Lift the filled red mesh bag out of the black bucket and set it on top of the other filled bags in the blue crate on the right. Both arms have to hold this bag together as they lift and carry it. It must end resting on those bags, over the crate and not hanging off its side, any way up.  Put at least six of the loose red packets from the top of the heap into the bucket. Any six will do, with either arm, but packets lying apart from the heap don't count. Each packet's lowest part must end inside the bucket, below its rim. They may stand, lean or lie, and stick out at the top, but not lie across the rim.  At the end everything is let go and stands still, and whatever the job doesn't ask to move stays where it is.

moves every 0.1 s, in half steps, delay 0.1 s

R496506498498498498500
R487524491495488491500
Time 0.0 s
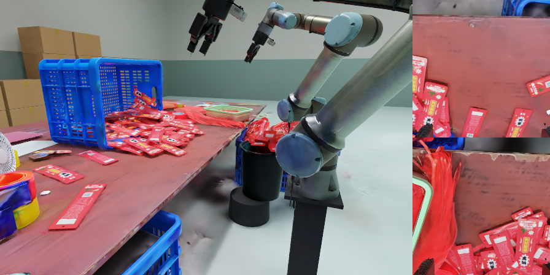C516 R557495616456589516465500406088 L492491446456588518463501407087

R472550479488476481500
R459576465483462470500
R449600448478450461500
R443622429477438453500
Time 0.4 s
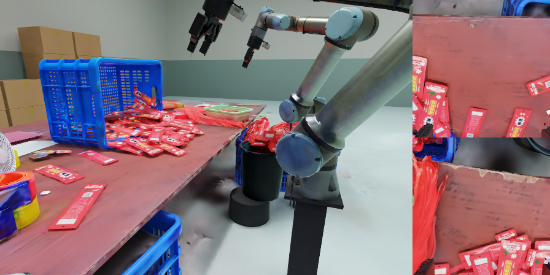C516 R551508610470595500485495401088 L492491446456588518463501407087

R444638407476428445500
R450648388476420439500
R461654373479412435500
R475658362481408434500
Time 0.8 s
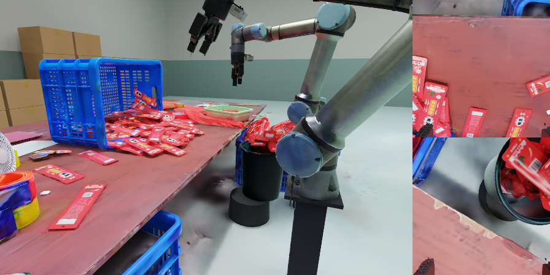C516 R542534591513597480529477407088 L492491446456588518463501407087

R489654358483406434500
R505648360487408434500
R518636367491410437500
R529624380492418441500
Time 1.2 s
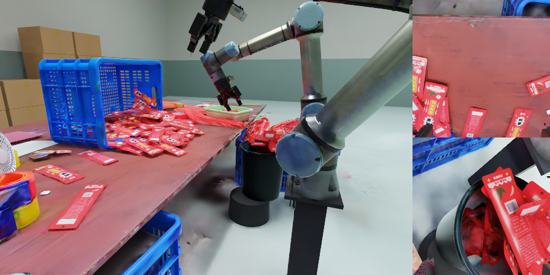C516 R541559568556583491558453434088 L492491446456588518463501407087

R533604397493428449500
R531586419497440457500
R527564441499454468500
R516540464500472480500
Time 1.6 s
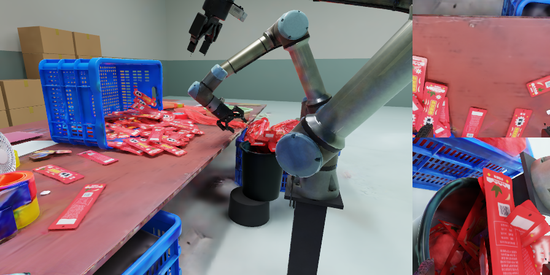C516 R548579549578559522563430465088 L492491446456588518463501407087

R508516485499488492500
R500504496
hold
hold
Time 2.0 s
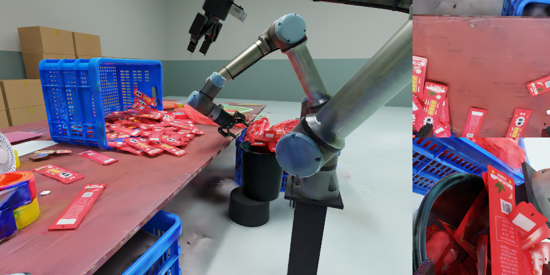C516 R548581547578557525562428469088 L492491446456588518463501407087

hold
L500502504
L498510516498504500500
L496524536496508500500
L496538558492514501500
L498550578490518501500
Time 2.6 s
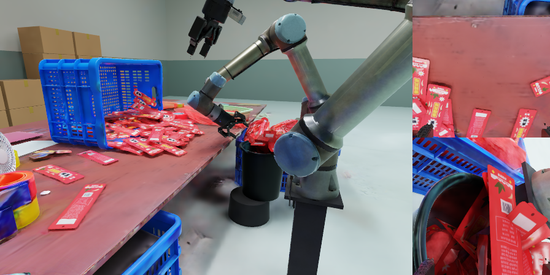C516 R548581547578557525562428469088 L491495452457588518458499409087

L504558595490522501500
L510570610488524503500
L521578623485528504500
L536586635483532506500
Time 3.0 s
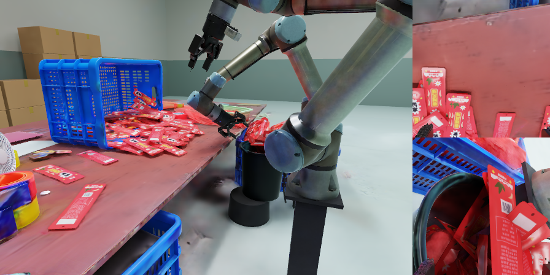C516 R548581547578557525562428469088 L493507471458589518445491417087

L551592642483534506500
L569596644485538510500
L585600644485540512500
L604600638484542514500
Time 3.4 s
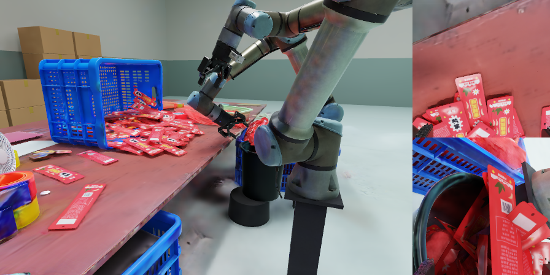C516 R548581547578557525562428469088 L503522494458589518430481431087

L619602632486542517500
L632600619488546519500
L642598604490548521500
L651592589491548523500
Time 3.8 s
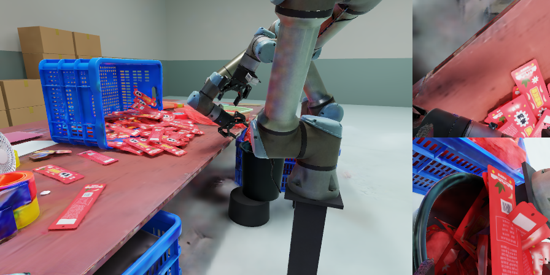C516 R548581547578557525562428469088 L528543519454585524416466459087

L655588573495548524500
L657580557497548524500
L654574543499546524500
L650566528502546522500
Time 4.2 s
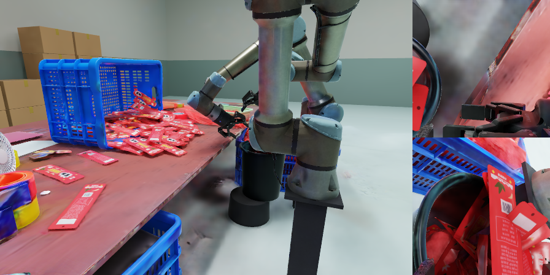C516 R548581547578557525562428469088 L557558531450578537414452486087

L641560517506544521500
L632552506506544519500
L621544499508542519500
L610536492508540517500
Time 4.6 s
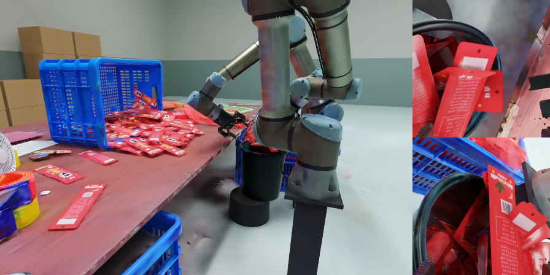C516 R548581547578557525562428469088 L582568533454571554420441508087

L596528488509534513500
L584522487509530511500
L570518487507526509500
L554514488507522509500
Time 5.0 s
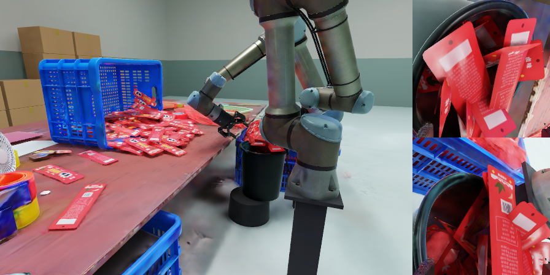C516 R548581547578557525562428469088 L598573530461564566428434521087

L539510490506516505500
L523504494504510502500
L510502499
hold
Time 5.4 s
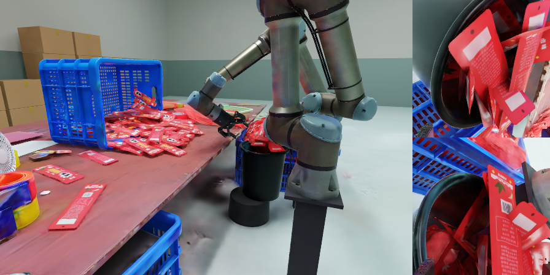C516 R548581547578557525562428469088 L603574529464562570431432525087

hold
hold
hold
R506504503500500500460 L498510504500500500460
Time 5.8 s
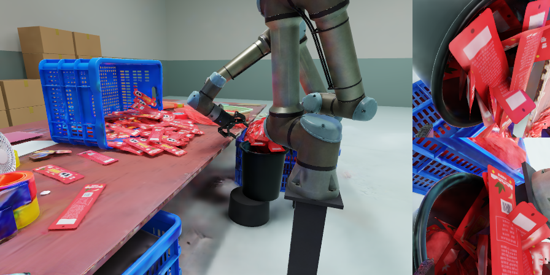C516 R548581547578557525562428469088 L603574529465561570431432525087

R512508503500500500460 L495520510500500502460
R512508503500500500460 L493522509500500502460
R511506505500500500460 L493522509500500502460
R511508505500500500474 L493524509500500500472
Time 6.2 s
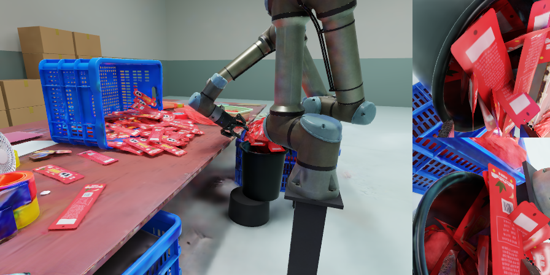C516 R550582548579556525562428469045 L602578531464561571431432525047

R511506505500500500485 L495522510500500500483
R510506505 L495520510500500500492
R511506505 L493522509
R511506505 L493522507
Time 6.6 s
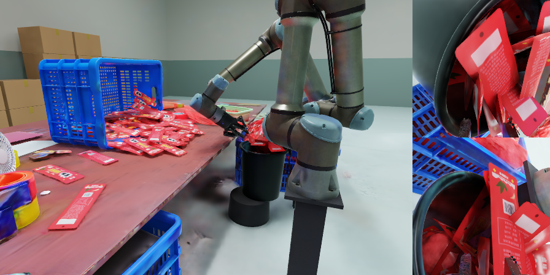C516 R552584549579556525562428469030 L601582533464561571431431525029

R511506505 L493520507
R510506505 L495518510
R511508505 L493520511
R508504503 L497512506
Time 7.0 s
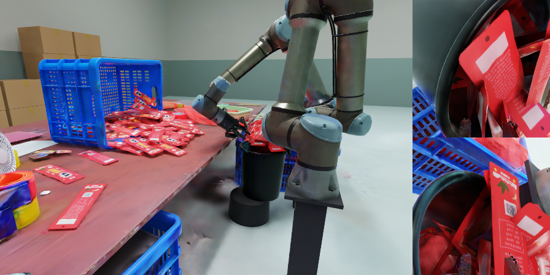C516 R554586549579556525562428469030 L600585534464561571432431525029

R508504503 L497510508
R508504503 L497508508
R512506503 L495512511
R510504505 L497510510
